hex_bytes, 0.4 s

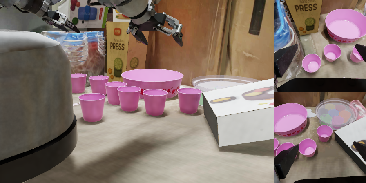R 71 62 696, 47 59 65, 82 -2 -57, 101. L -235 45 994, 66 56 50, 61 0 -80, 101. Camera 291, 0 26 96, 100 -1 0

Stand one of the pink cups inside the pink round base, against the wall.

8008008008008008000006957BF9948946A3832820
